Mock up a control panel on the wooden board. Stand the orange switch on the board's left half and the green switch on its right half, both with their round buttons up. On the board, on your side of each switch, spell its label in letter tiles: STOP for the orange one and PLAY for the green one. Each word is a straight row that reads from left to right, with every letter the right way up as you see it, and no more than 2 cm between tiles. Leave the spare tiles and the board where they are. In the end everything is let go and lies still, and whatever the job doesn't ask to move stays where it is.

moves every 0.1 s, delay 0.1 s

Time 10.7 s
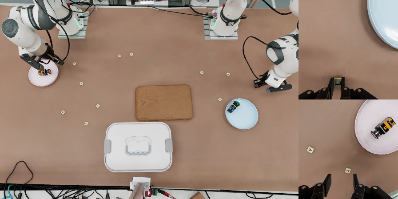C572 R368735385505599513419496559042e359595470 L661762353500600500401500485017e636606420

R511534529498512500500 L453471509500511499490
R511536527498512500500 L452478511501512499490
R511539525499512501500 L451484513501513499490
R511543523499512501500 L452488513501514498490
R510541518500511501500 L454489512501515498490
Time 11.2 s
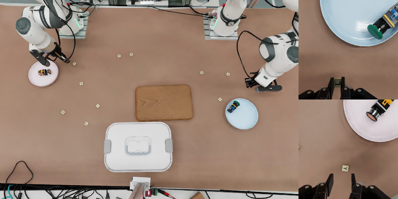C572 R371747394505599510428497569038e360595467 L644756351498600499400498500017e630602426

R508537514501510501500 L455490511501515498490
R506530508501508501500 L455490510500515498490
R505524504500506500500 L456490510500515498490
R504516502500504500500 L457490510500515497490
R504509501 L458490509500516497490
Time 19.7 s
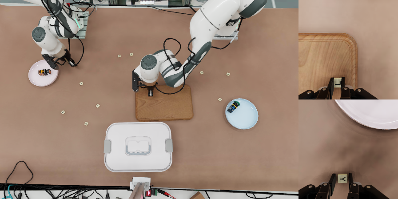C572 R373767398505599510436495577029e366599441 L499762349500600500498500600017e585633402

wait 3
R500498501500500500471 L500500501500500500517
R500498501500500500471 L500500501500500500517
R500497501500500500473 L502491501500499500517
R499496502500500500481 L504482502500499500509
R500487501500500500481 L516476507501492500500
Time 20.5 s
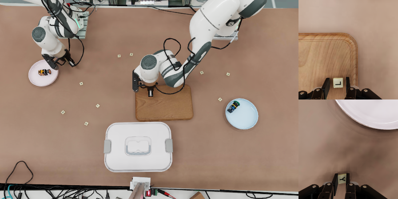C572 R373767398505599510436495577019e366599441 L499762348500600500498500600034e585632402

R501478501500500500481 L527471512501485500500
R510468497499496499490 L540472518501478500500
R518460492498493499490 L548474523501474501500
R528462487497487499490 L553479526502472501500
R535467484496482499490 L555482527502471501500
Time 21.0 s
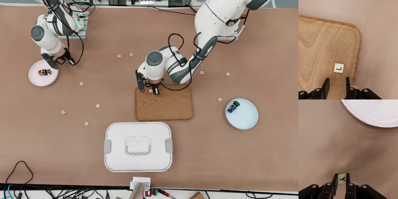C572 R376761398506599511434495575019e364597448 L506758350500600499477501597034e589626405

R540476481496477499490 L554485527502471500500
R541485481496473499490 L553487527501471500500
R541491479497470500490 L552487528501470500500
R540496478498469500490 L551488528501470500500
R540500477498469500490 L551487527501470501500
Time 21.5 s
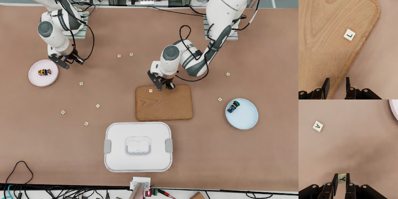C572 R392753392506600507416501554019e365596455 L523757356500600499444501583034e595615412

R540503476499469500490 L551487526501470501500
R540506476499469501490 L551488526501470501500
R541506475499469501490 L551488526501470500500
R542506475499469501490 L550488526500470500500
R543506475499469501490 L550488525500470500500
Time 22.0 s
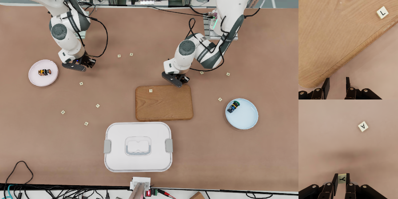C572 R409752384504600505402503517019e370598448 L541756363500600500416500554034e601608420

R543506475499469501490 L549489525500471500500
R543506475499469501490 L550489525500471500500
R542505475499469501490 L549489525500470500500
R542505475500469501490 L549490525500470500500
R543505474500469501490 L549491525500470501500
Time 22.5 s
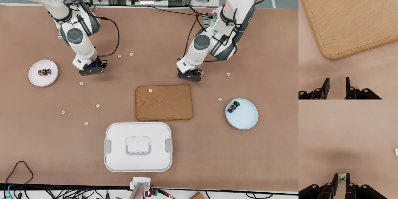C572 R423752378503600504401503484019e375601441 L556756369501600500403501524034e606603427

R543505474499469501490 L549492524500470501500
R544506473499469501483 L549495524500470500500
R544506474499469501483 L549498523500470500500
R544506474499469502483 L541502521500470500500
R544506473499469502490 L534505519499471500500
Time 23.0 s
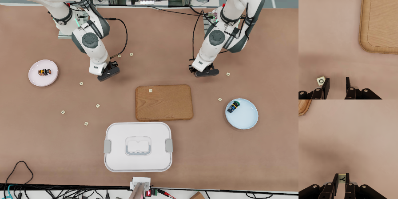C572 R440752370501600503415503447017e382606432 L574757376500600500401500483034e610600434

R544506473499469502490 L524507514500476500500
R544506472499469501490 L516508511500482500500
R544506472499469502490 L509505507500489500500
R544506472500469502490 L506503505500494500500
R544507472500470502490 L504502504
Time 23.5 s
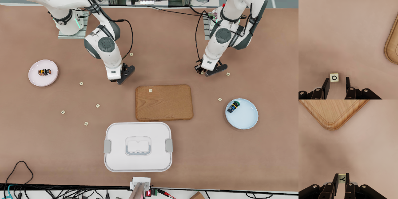C572 R455752364500600502437501422017e387611425 L579760378500600499407500462034e611599434

R545507471499470502490 L503502504
R545508470499470502490 L503502504
R545508471499470502490 L503502505
R532508476500478501490 L503501504
R529509477500480501490 L502501503
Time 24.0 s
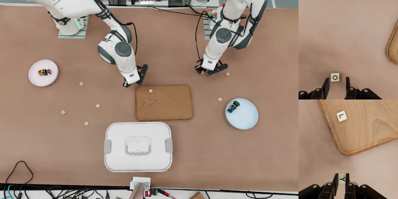C572 R470752357498600500468500405017e394619419 L579760379500600500408500461034e611599434

R525510478499481502490
R524509478499481502490
R520508482499486501490
R518509483499487501490
R514509484499489501490
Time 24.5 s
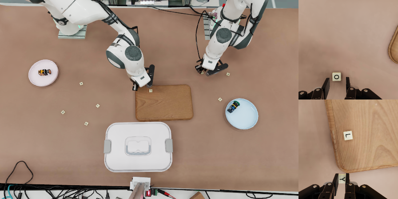C572 R479754353497600500487499401017e399626414 L580760379500600500408500460034e611599434

R511509485499489501490
R510509485500490501490
R508508487500492501490
R506509487500493501490
R505510488499494501490
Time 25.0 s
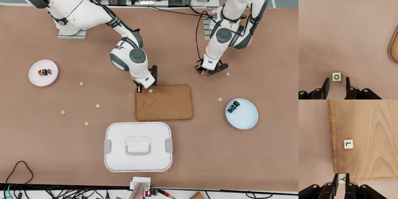C572 R483756351497600500497500400017e401630412 L580760379500600500408500460034e611599434

R505512489499494501490
R504510490499495501490
R503507490499496501490
R501505489499497501490
R500503489
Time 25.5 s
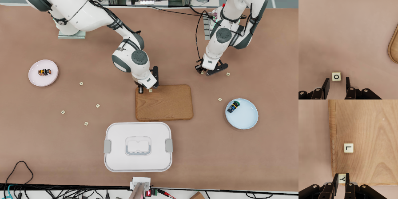C572 R484759351497600500500500400017e402632411 L580760379500600500408500460034e611599434

R499503490
R499503490
R500503492
R500503494
R500502497
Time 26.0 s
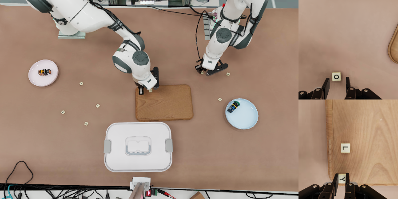C572 R484759349495600498502498400017e402634411 L580760379500600500408500460034e611599434

hold
hold
R500498501
R500498502
R499499501
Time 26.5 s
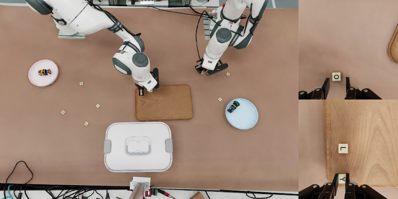C572 R484760348496600499502499400017e402635409 L580760379500600500408500460034e611599434

R499499501
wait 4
R500501499 L503503501
R502504498 L506506502500501500500
R502506498 L506509502500501500495
R502508498 L505513502500501500495
R502508497 L503515501501500500495
R502509497 L502516500
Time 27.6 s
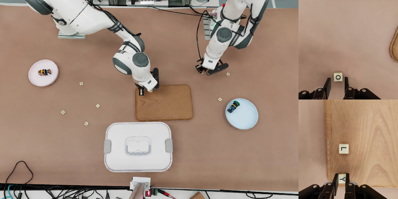C572 R484760348496600499502499400017e402635409 L581761380500600499408500462029e611599433

R503507497 L502516499
R503506496 L502515498
R503505496 L501513497
R504504496 L500511497
R504504496 L499509497
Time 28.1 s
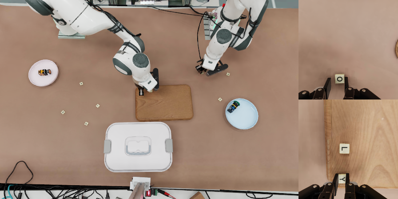C572 R484761349495600499502499400017e402636409 L582764381500600500408500462029e611601430

R503503497 L499508496
R503502498 L499507496
R502501499 L499507496
R502499500499500500517 L498507497
R501499500500500499517 L498505498
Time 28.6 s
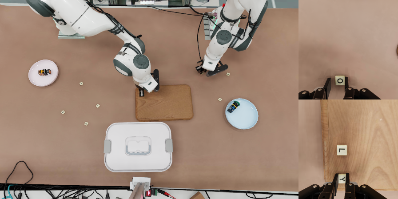C572 R485762348496600499502499400017e403637409 L582765380500600500408500461029e610601429

R499491500500501499517 L498503499
R497484499500501499507
R489479497500509499500 L500498499499500500471
R480475497500517499500 L501497500499500500471
R471477496500524499500 L501496501500500500472
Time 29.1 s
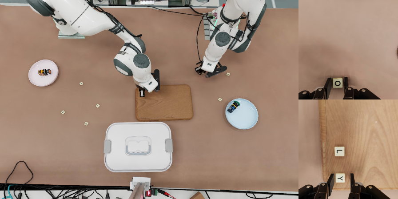C572 R485760346496600497499497400034e403636409 L581767380500600500408500461023e609602427

R464480500502528499500 L501496502500500500483
R459485503502530499500 L501487501500500500483
R459488504502530498500 L500477501500500500483
R459491505502531498500 L492467496500497500490
R460492505502531498500 L484458492500493500490
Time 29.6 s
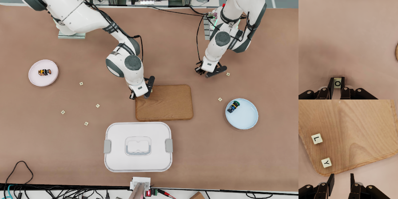C572 R475756340496600497467496406034e399631410 L580766379500600500408500461017e609602428

R460492505502531497500 L475459486500487500490
R461493505501531497500 L468464483500481500490
R461493505501531497500 L463474482501476500490
R461493506501531497500 L459482482502474500490
R462493506502531497500 L457489482502473500490
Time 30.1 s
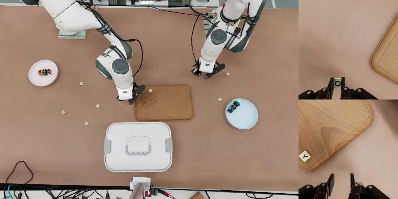C572 R462755336496600497433495426034e395626412 L569754371500600498420499440017e609600433

R462493505502531497500 L456496480502472500490
R462493505502531497500 L457501478503472500490
R462494504501531497500 L458504476503472499490
R463494505501531497500 L459505474503473499490
R463494505501532497500 L459504473503473499490
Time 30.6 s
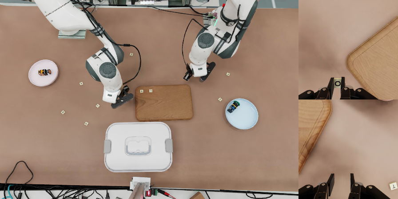C572 R451755333497600498412496452034e392623413 L554752364499600498444498417017e605602429

R464493506501532497500 L459504473502473499490
R464493505501532497500 L459504474502472499490
R464493505502531497500 L459505474502472499490
R464494505502531497500 L459507474502473499490
R464495505501531497500 L464510477502476499490
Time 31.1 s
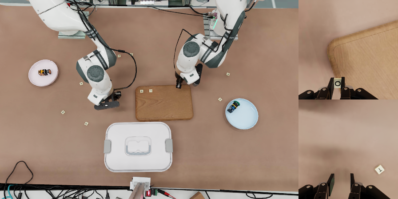C572 R440755330497600498401497487034e389621414 L539754355499600498478498402017e597608422

R464496504501532497500 L470512481502479499490
R465497505501532496500 L480514487502485499490
R466498505501532496500 L487514492503490499490
R467499505501531496500 L493508496503494499490
R470500506501528497500 L496502498502497500490
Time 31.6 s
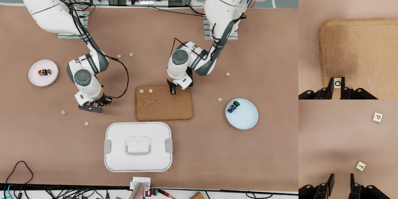C572 R428756326498600498403498524034e387620414 L530759349500600498500498400017e590615416

R476500508501523497500 L498497499
R481501509501521497500 L498495501
R485502510502520497500 L498494501
R487502510502518497500 L498495502
R488503509501517497500 L498495502
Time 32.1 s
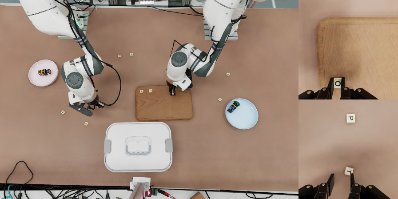C572 R420758324498600499412499548034e386620413 L530761348500600499501499400017e589616415

R491502510501513497500 L499496503
R493505510501512497500 L499497503
R495507510501511497500 L499497503
R495509509501512497500 L500498503
R495508509501510498500 L500498502
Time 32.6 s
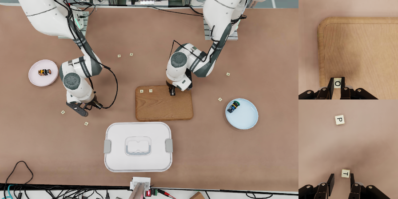C572 R418759324499600499419500558034e386620413 L529760349500600500502500400017e589616415

R496506508501508498500 L501498502
R497504508501506498500 L501498501
R498502508501505498500 L501498501
R498501508501504498500 L501498501
R498501508501504498500 L501499501
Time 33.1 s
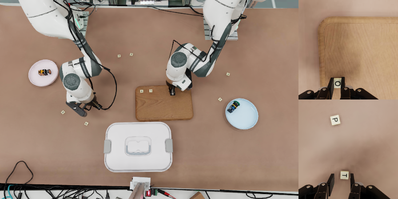C572 R417760324499600499422500562034e386620413 L529760349500600500502500400017e589616415

R498501508501503498500
R498500507 L501500502
R499498505 L501501502
R499496503 L501501502
R500495502
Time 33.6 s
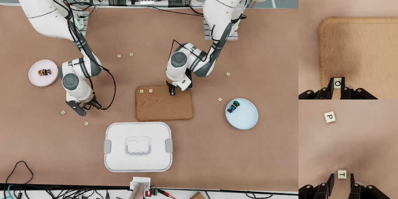C572 R417762326500600500424500565034e386620413 L529759349500600500502500400017e589616415

R500495501
R500497501
hold
hold
hold
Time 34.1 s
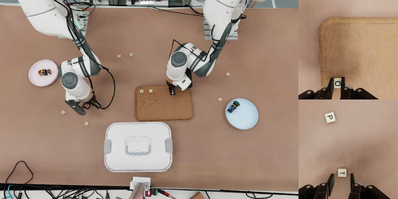C572 R417760326501600499424501565034e385619413 L529760349500600500502500400017e589616416

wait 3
R501504499 L500502499
R502508497500500500500 L500505498
R502512497500500500495 L500507498
R502515497500500500495 L500508498
R502515497 L499508498
R503515496 L499508497
R504515495 L498508497
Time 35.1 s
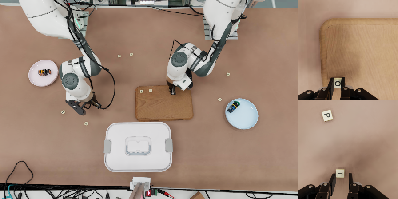C572 R416762327500600500424500565029e386620413 L530760350500600500502500400017e589616416

R504514494 L498508496
R504513494 L498508496
R504512493 L497508496
R504511493 L497508496
R504509493 L497508496
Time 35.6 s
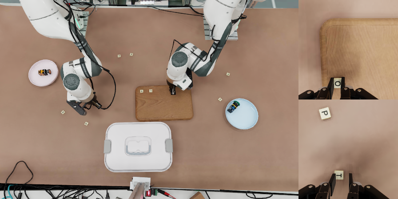C572 R416765328500600501424500565029e386621412 L530760350500600500502500400017e589616416

R504508493 L498507497
R504507493 L498506497
R504507492 L498504497
R504507493 L498501496
R504507493 L498499496
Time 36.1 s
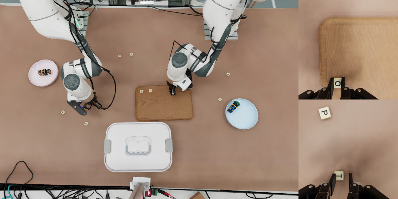C572 R416765327500600500424500565029e387622411 L530762350500600500502500400017e588617415

R503505494 L499500497
R502503495
R501501496
R500499498
hold
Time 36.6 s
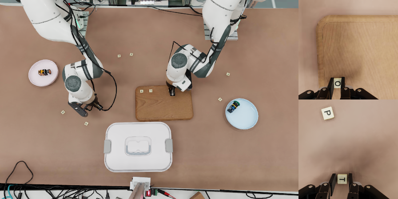C572 R417767326501600499424501565029e387623410 L529762349500600500502500400017e588617414

R499499502
R499499502
R500499502
R500499502
R499499502
R499499502
R499499502
R499499502
R499499502501501501471 L501499500500500499517
R499498502501501501471 L500499500500500499517
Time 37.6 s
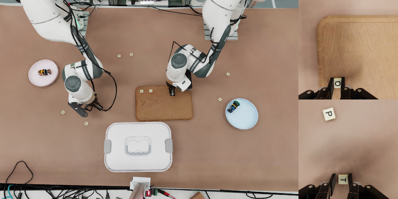C572 R417767325501600499424501565028e387624410 L529762349500600500502500400017e588617414

R499497502501501501474 L502490501500500499517
R499497502500501501483 L504481501500500500509
R500487501500500500483 L515476504
R501478501500500500483 L528471508499501500500
R510468503500497500490 L540473514499502500500
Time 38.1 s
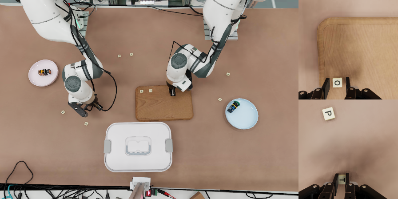C572 R417767326501600500424501565017e387623410 L530760348501600501501501400034e589616415

R518462505500495500490 L549477520500504500500
R530465508499488500490 L553482523500505501500
R538471510498483500490 L552486524499505501500
R542481510498478500490 L550489524499505502500
R542488510497475501490 L548490524498505503500
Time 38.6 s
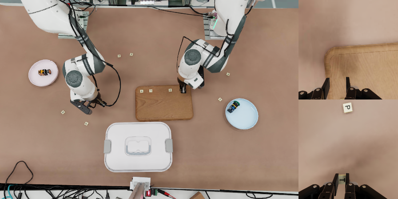C572 R427756327504600500417503556017e387619415 L547756351503600502495502400034e597610420

R540493508497474501490 L547491523498505503500
R540496506497473501490 L546491523498505503500
R540498504496473501490 L546491522498505502500
R541500503496473501490 L546490522498505502500
R543502502495473502490 L546490521497505502500
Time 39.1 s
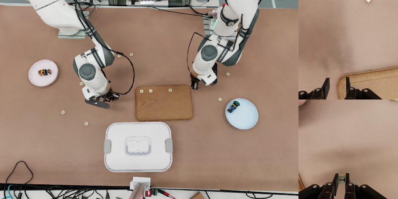C572 R443753333507600499404507527017e389618416 L564756357503600503488503401034e604605424

R544504501495473502490 L546490521497505503500
R545505501495473501490 L546490521497505503500
R546505500495473501490 L547490521497505503500
R546505500495473501490 L547490521497505502500
R546505499494473501490 L546491521497505502500
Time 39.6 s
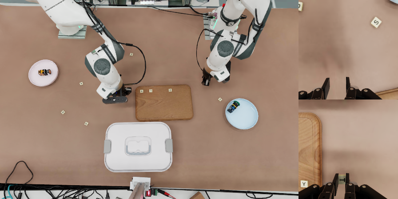C572 R460752336509600497401509493017e393621416 L581756362502600503480503402034e610601429

R546505500494473501490 L545491521497505502500
R547505500494474501490 L545491520497505502500
R547505500494474501490 L545491520496505502500
R548505500494474501490 L545491520496505502500
R548505501494473502490 L545492520496505502500
